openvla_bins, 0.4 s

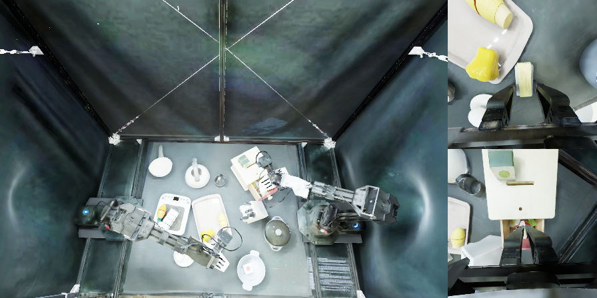R 189 147 1176, -23 8 97, 86 -45 24, 0. L -47 471 1122, 8 29 95, 80 56 -23, 37. Camera 1237, 1 -44 -90

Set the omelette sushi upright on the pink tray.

132 131 131 128 128 128 0 126 120 111 128 125 124 0
